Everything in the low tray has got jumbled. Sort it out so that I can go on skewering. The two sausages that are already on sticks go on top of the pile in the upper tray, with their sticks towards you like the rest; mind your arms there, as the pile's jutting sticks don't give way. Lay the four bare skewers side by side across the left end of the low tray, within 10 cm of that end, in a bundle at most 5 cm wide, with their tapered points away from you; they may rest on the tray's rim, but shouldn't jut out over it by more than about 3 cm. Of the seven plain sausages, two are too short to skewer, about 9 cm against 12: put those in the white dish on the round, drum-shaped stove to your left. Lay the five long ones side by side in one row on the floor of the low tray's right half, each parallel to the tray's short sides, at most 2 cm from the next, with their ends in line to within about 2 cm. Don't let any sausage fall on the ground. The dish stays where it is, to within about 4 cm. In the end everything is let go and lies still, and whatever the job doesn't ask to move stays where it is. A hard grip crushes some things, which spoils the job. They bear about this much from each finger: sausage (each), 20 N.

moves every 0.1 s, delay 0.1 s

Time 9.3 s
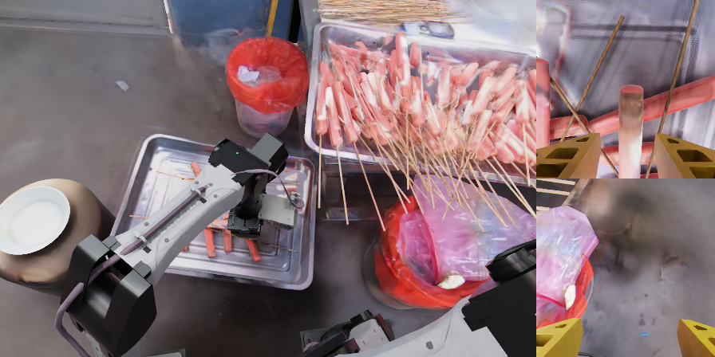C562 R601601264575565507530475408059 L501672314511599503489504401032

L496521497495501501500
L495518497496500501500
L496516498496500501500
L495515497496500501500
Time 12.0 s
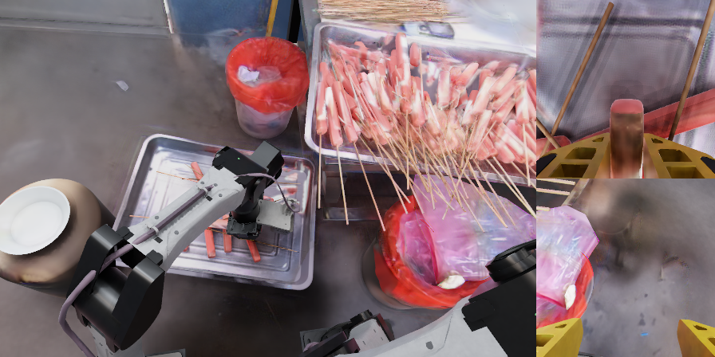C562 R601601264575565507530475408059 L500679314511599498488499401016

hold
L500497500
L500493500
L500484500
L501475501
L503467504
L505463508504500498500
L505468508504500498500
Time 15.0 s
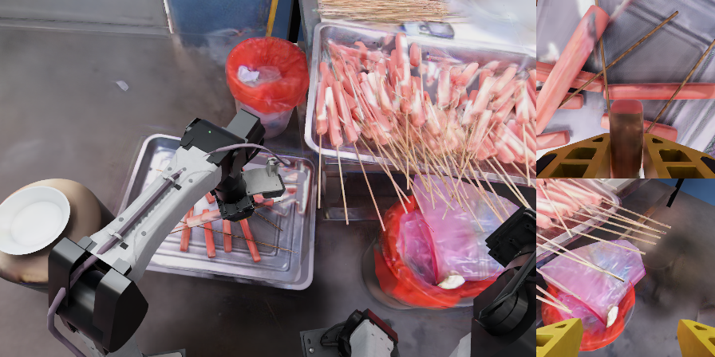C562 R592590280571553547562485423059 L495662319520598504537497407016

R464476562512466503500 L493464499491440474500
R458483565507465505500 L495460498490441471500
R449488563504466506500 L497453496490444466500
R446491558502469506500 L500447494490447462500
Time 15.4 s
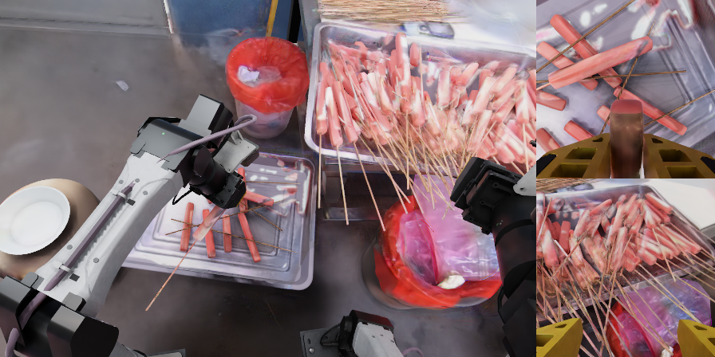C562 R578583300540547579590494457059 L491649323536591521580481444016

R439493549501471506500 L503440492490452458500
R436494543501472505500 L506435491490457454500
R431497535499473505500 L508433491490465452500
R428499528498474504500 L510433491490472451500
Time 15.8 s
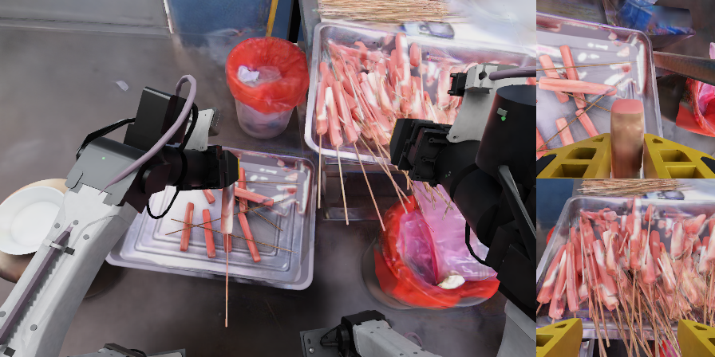C562 R556583317507549587600498493059 L491627324555570545582446483016

R425502521497475504500 L512439499489479451500
R424504515497476503500 L513446506488485452500
R425506508497478502500 L512464517486490457500
R426507503497479502500 L512480524485494462500
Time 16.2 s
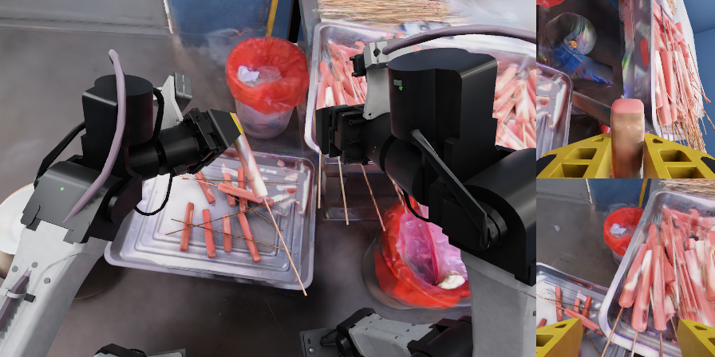C562 R530586324480555581597499524059 L494602328570535562548412495016

R439503497498483502500 L509497522485497472500
R449502496498487502500 L507511520485499481500
R463500496499491502500 L504517511487501489500
R474500497500494502500 L502513504492501494500
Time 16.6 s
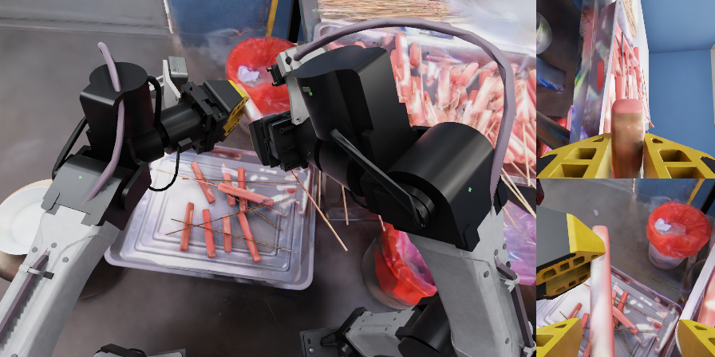C562 R509590322464559572590500544059 L496596336575518564521402503016

R486497500501497502500 L501510500495502497500
R493496502 L501509499497502498500
R496497503 L501509499497502499500
R496497503 L501509500497502499500
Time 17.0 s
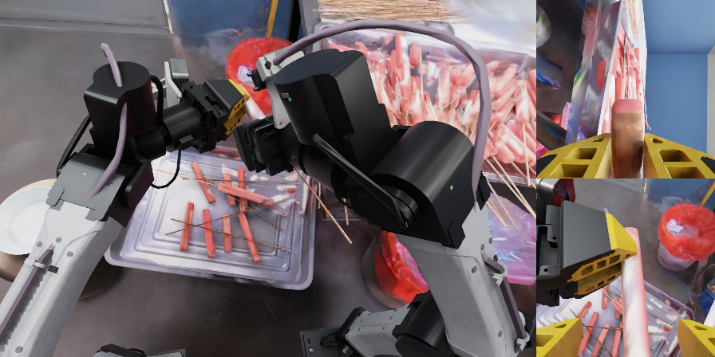C562 R505590321461559570588500548059 L496597337575518564518402506016

R496497503 L500508499
R497497502 L500506500
R498497501 L500503500
R499497500
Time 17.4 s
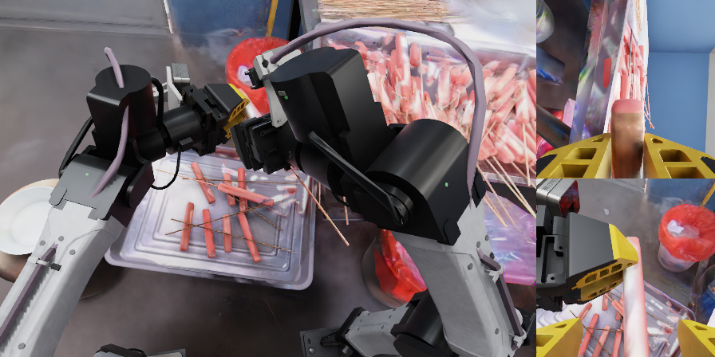C562 R504590321461559571588501548059 L496599337576519562517402509016

R500498500
hold
hold
hold
R501504501499499500482
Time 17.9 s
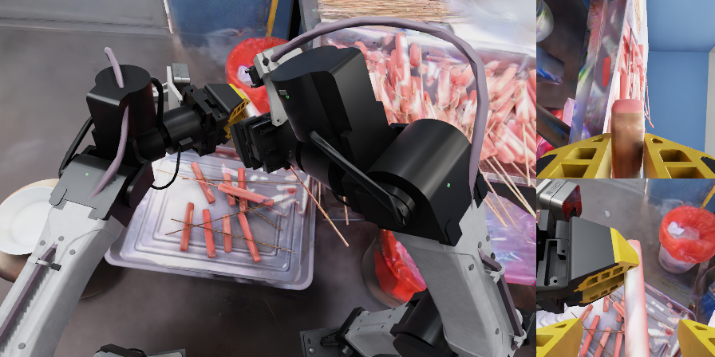C562 R504590321461558571588501548059 L497599337576519562517402508016

R502507501498498499482
R503518500494496497492
R506527501492495495500
R507531499491495493500
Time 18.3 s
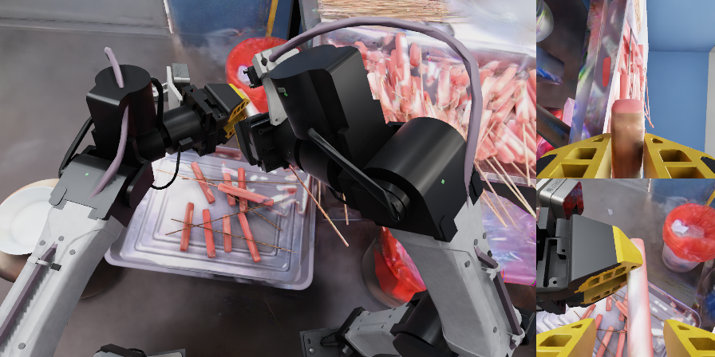C562 R503592322460561568587503549042 L497599337576519562517402508016

R506529497491495493500
R505523496493496495500
R506520496494497496500
R506514495496498497500
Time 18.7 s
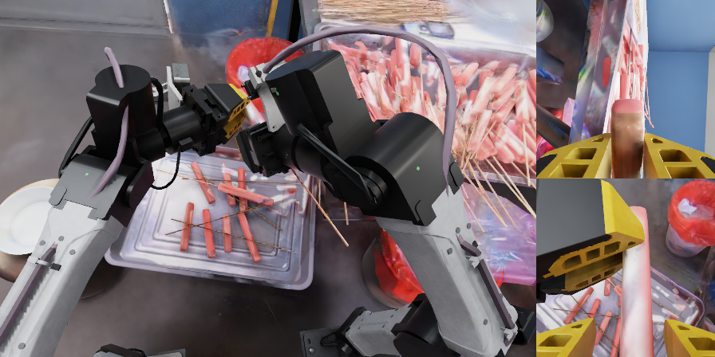C562 R504600323461568562586503551042 L497599337576519562517402508016

R506509495498498498500
R507505496
R507503497
R506503498
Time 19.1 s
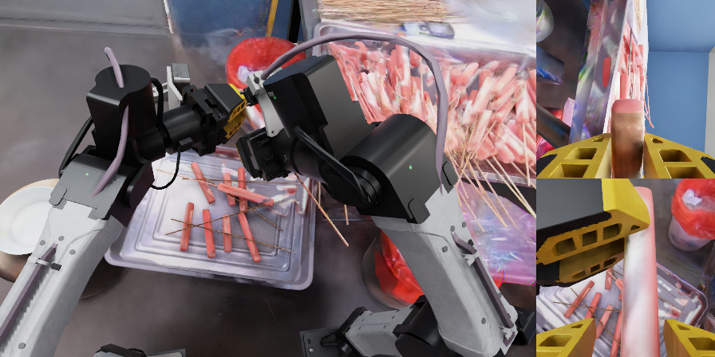C562 R504602322461570559585503552042 L497599337576519562517402508016

R506503498
R505502498500499498473
R503501499500500499473
R502501499500500499488
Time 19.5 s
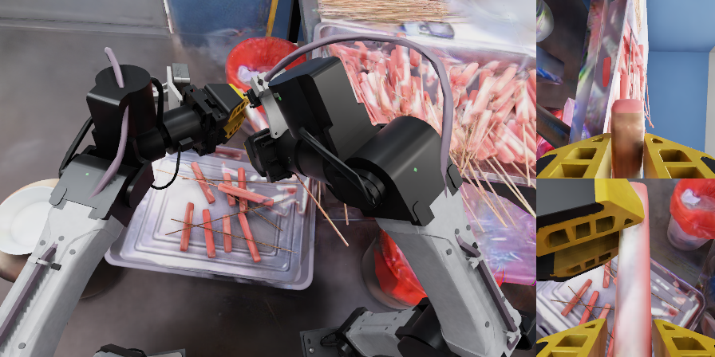C562 R505603322461570560585502552022 L497599337576519562517402509016

hold
hold
hold
L500500500501499500530
L500500500501499500530
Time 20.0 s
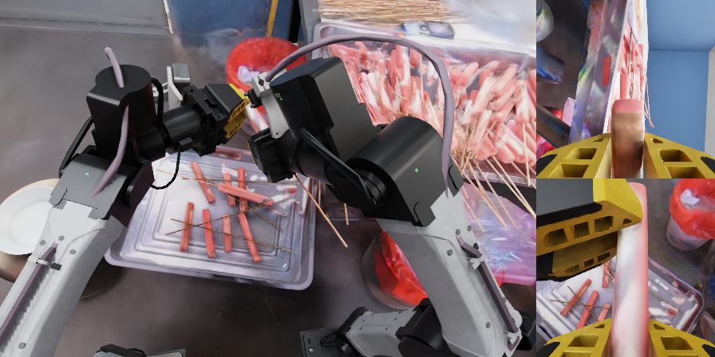C562 R505603322462571560585502553017 L497599337577518562517402508024

L500501500500499500514
hold
hold
hold
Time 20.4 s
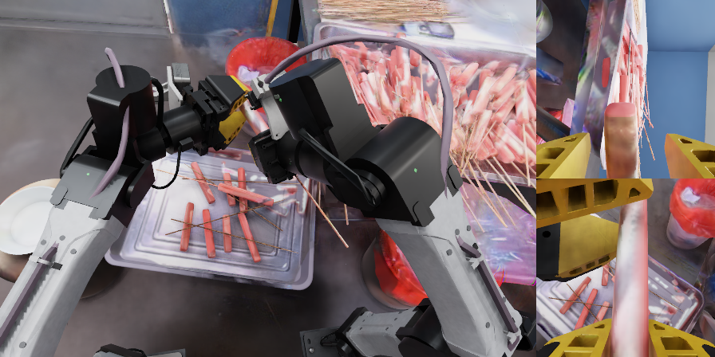C562 R505603322462571559585502553017 L497599337576518562517402508046

L496498495
L491497492
R505497503500502501500 L480495482500500502500
R512495506501505501500 L469491474501500504500
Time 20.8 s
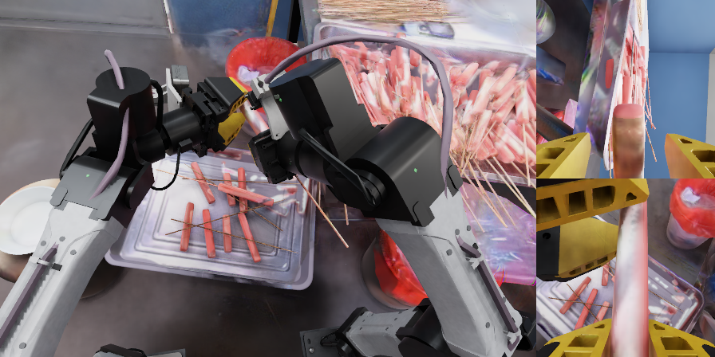C562 R506603322462571559585502553017 L495600337575520563518402510046

R528490513501511501500 L467496470507504514500
R540484519502515501500 L470504470512508523500
R553480525504520502500 L481522480521516536500
R557483530504522502500 L488531490531524544500
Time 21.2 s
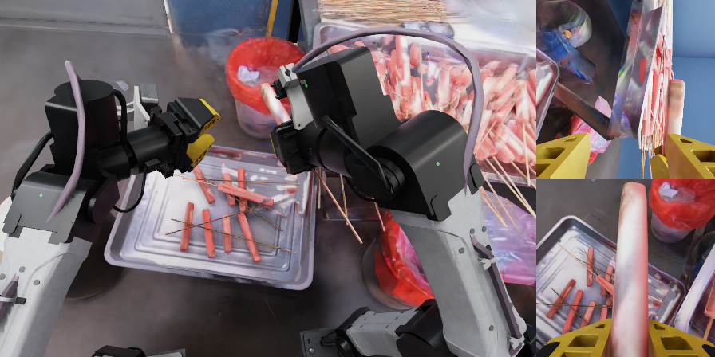C562 R516601326470571564591502541017 L483606329570535562533407515046

R557495531502522500500 L497543497532534549500
R553501530502520500500 L501557504527540551500
R539509525500515500500 L507564510522546550500
R528518519497511499500 L512561511521552547500
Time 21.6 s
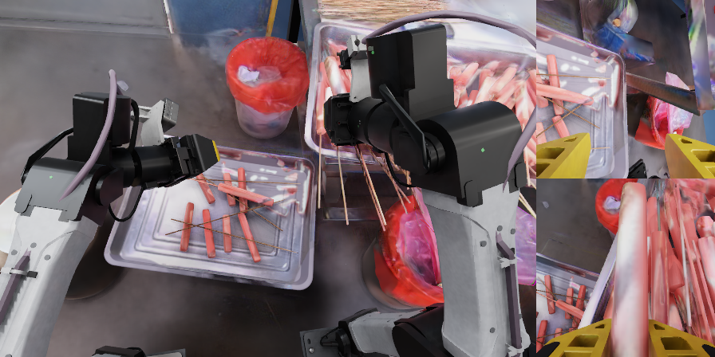C562 R536598335487568572599502516017 L482626326566560546572432486046

R514522510496505499500 L518552511521558541500
R507520506497502500500 L520548511519561537500
R502514502 L523542513518563533500
R502514501497500500500 L526539514517565530500
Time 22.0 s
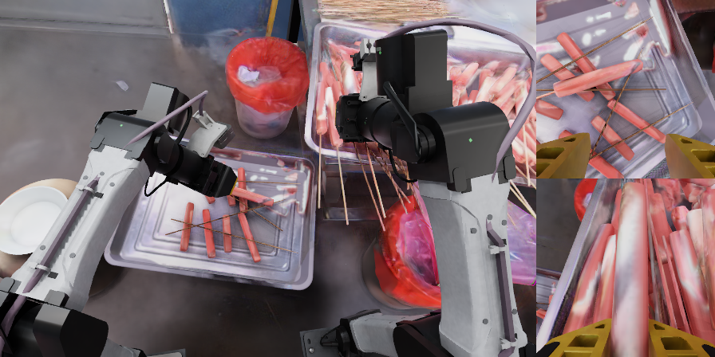C562 R541603339492569572600502509017 L488648327552584515572466440046

R502515501495501499500 L529533516517566526500
R502513502495501499500 L531530516516567524500
R502513502495501499500 L531524515516563521486
R502513502495501499500 L531521514515560519486
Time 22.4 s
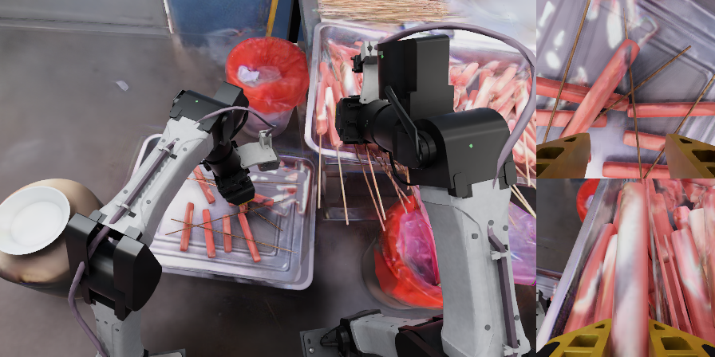C562 R541603338491568572599503510017 L498661330529595496525488404042

R502513502495501499500 L523513511513547514494
R502513502495501499500 L516509509512535509500
R502513502496501499500 L506503506508521505500
R502512502496501499500 L503499504504512502500
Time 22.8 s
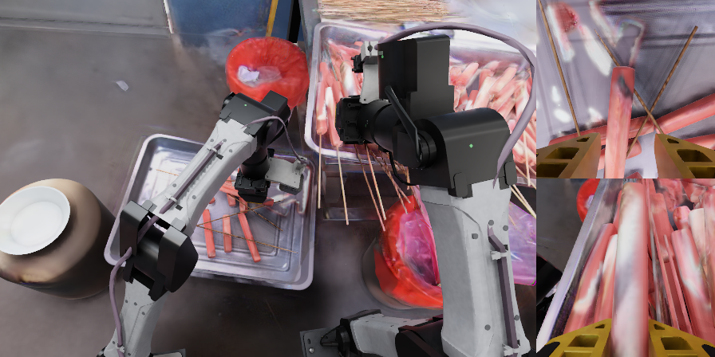C562 R541603338491568572599503510017 L505667332513599497480499402032

R502512502495501499500 L504499504502507501500
R502512502495501499500 L505498503501504500500
R502512503495501498500 L505500502
R503510503496502498500 L505501500
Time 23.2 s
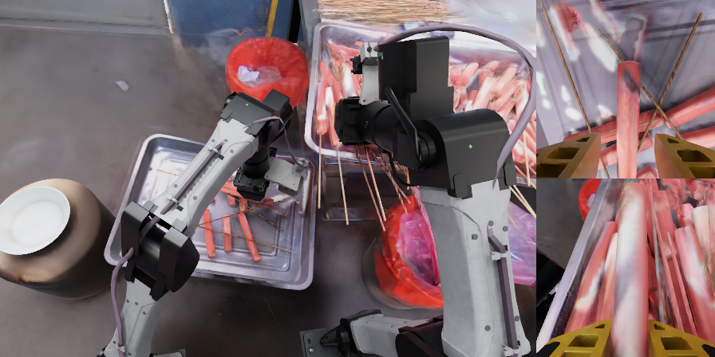C562 R540604338490569572599504511017 L504666333511599499473502404032

R503510503496502498500 L505501499
R503509504497502498500 L504500499
R503509504497502498500 L502500499
R503509503497502498500
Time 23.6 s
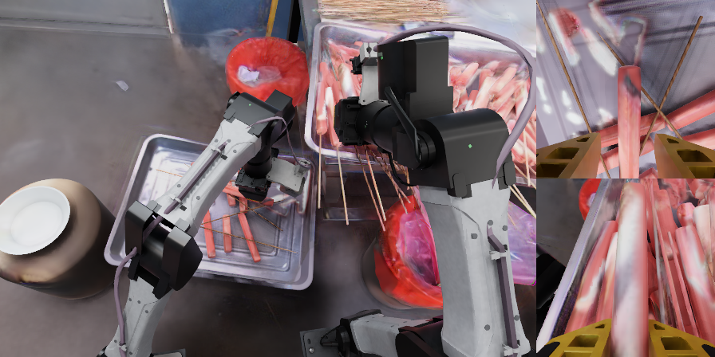C562 R540604338490569572599504511017 L505666333511599499472502404032

R503509503497502498500
R503509503497502498500
R503509503497502498511 L500505500
R503509503497502498511 L499509500
R505509504497503497506 L499520499498499500500
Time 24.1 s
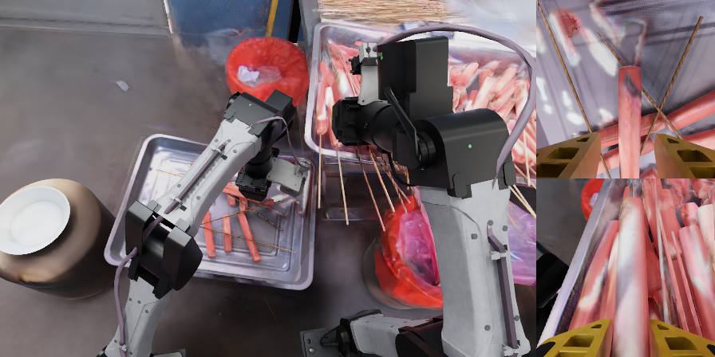C562 R539604338488569571599505512023 L505667333511599499472502404032

R508510504497504496500 L497528498497499500500
R508507504498504496500 L497528497497499500500
R508504503499504496500 L498525496
R508496502503504497500 L499516496
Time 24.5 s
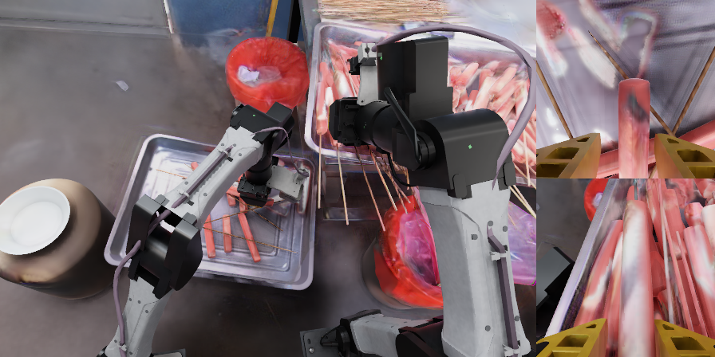C562 R539604338487569571599505513026 L506677334509600497472500404032

R508489500506505497500 L499511496
R508482498509505497500 L499505496
R508475496512505497500 L499501496
R508473496512504498500 L499499496
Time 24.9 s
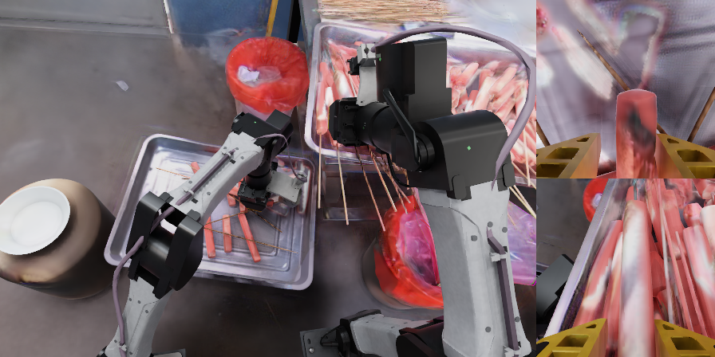C562 R539604338488568572599504512026 L506682334509600496472499404032

R506472496512503499500 L499498496
R502476496510502500500 L499497496
R500478497509501501500 L499497496
R499479497508500502500 L499497496
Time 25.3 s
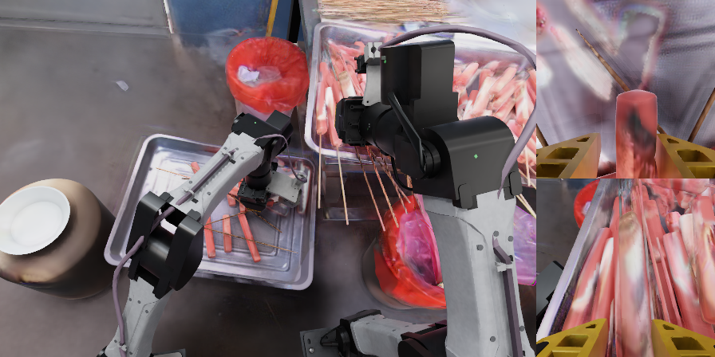C562 R542602337493566575600501508026 L506682334509600496472499404032

R498479497508499502500 L499497496
R497479497508499502500 L499497496499499499483
R497479497508499502500 L499497498499499499483
R498481497507499502500 L500497499500499499492
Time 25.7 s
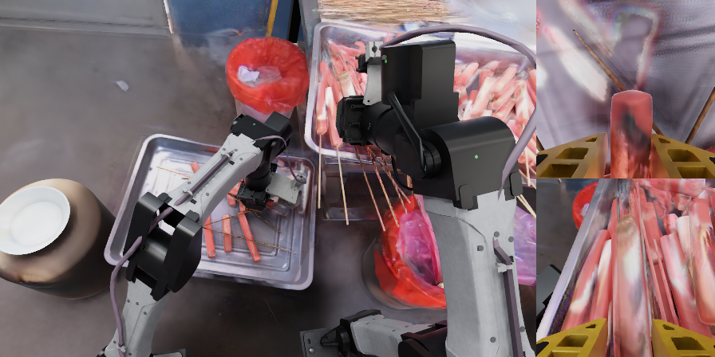C562 R542601338494564576600501508026 L506682333510599496472499404021

R498485497506499501500 L500496500
R498492498503499501500 L500496500
R498498500 L500497501
L500497501
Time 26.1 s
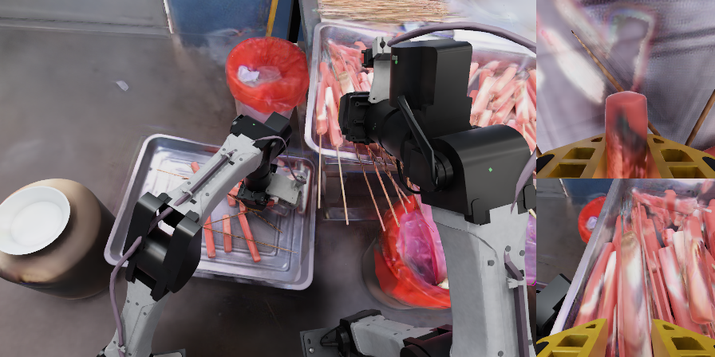C562 R542596336492560580600502508026 L506682333511599495472498404018

R499502502 L500497501
R499502502 L500497501
R499502502 L500498501
R499502502
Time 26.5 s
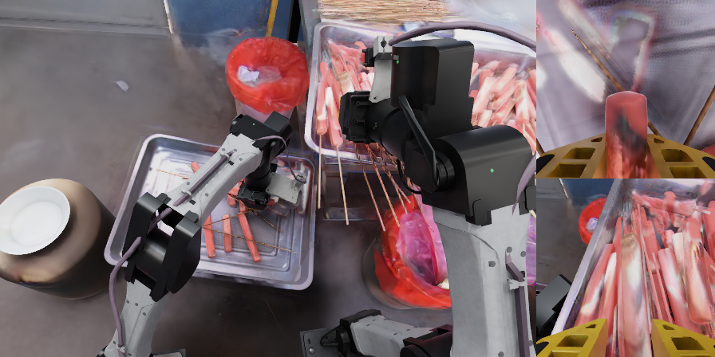C562 R542596336492559580600502508026 L506682333511599496472499404018

R499503502
R499502501
hold
hold
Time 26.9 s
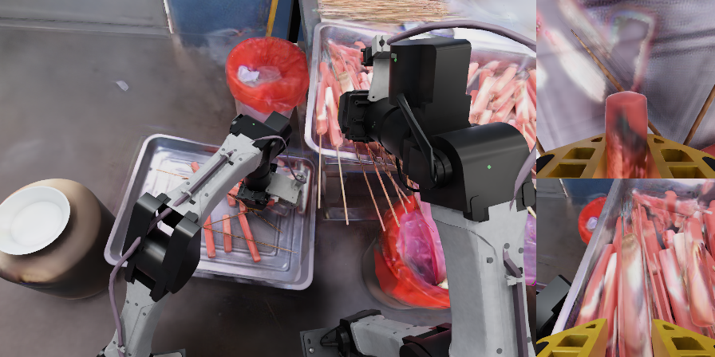C562 R542596337492560580600502508026 L506681333511599496472499404018

hold
L499496501
L499493501
L500484502
L502475504
L504469507503501498500
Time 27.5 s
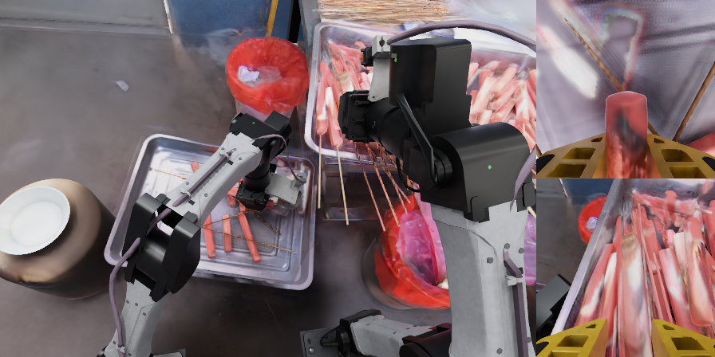C562 R542596337492560580600502508026 L505679331510599494472497404018

L504471507503501499500
L503482506
L503493506
L502505505
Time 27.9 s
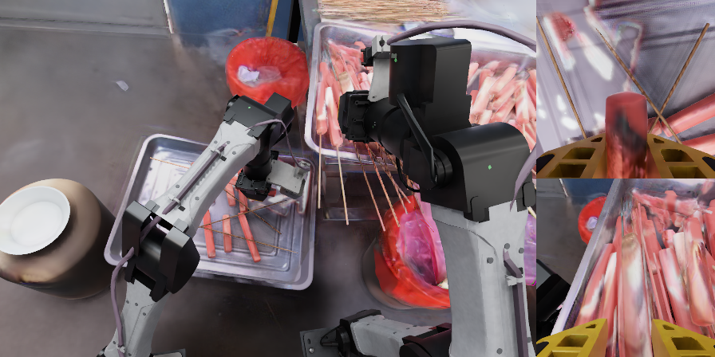C562 R542596337492560580600502508026 L506667332512599498472502404018

L501511504
L501514504497501502500
L501515504497501502500
L502516504497501502500
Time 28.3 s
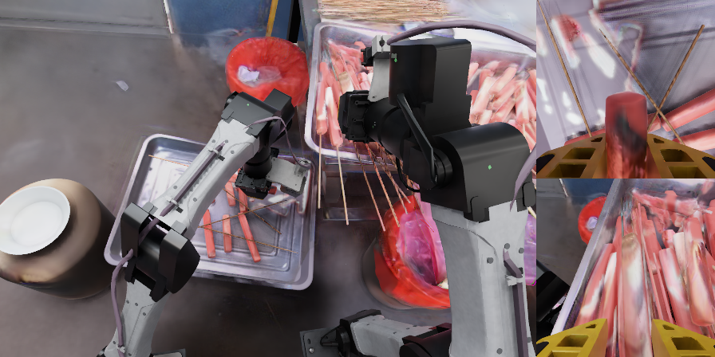C562 R542596337492560580600502508026 L506665332513599499472502404018

L502516504498501502500
L501514503
L500508501
L500504501
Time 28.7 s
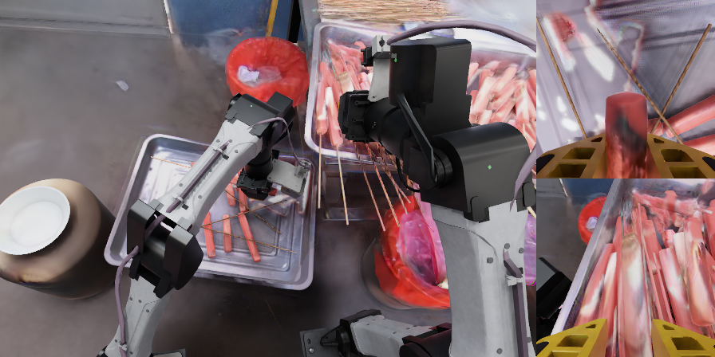C562 R542596337492560580600502508026 L506668333511599496472500404018

L500502501
L500502501
L500502501
hold
hold
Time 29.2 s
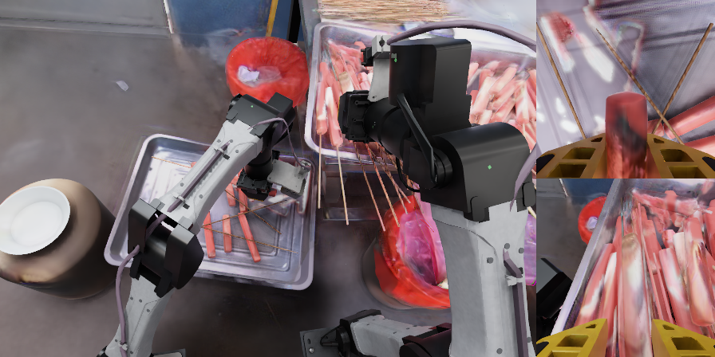C562 R542596337492560580600502508026 L506668333511599496472500404018

hold
hold
R493499497500498500533 L497499499499494500500
R487498495501496500533 L495498497498489499500
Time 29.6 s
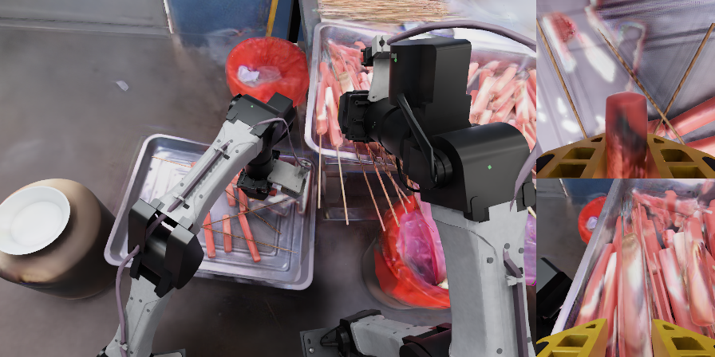C562 R541596337492560580600502509035 L506668333511599497472500404018

R470495488501491500514 L490494492496476497500
R458493483501487500500 L484487487494464495500
R446489478502484501500 L481471483494451491500
R441489477502484501500 L483457482496443486500
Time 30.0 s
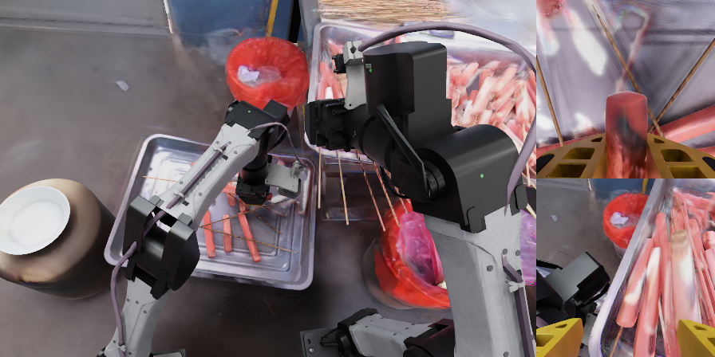C562 R529595332480560577597502524059 L503673331511599493493494400018

R443491478501485500500 L488451479495439482500
R449492481501487500500 L491451476492438479500
R465494488501492500500 L495451476489438475500
R477495492501496501500 L498449476487439471500
